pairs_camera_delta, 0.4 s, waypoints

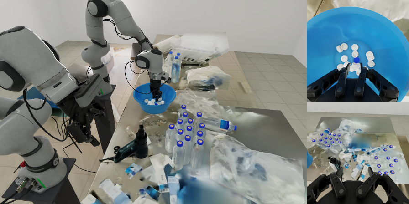R -159 103 569, 48 75 46, -13 58 -81, 90. L 15 -25 1297, 0 80 60, 48 52 -70, 40. Camera 816, 0 -81 -59

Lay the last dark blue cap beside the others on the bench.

L: position x=+8 y=+2 z=+5 rotation rx=-0.1 ry=-7.5 rz=-5.3 grip=+1
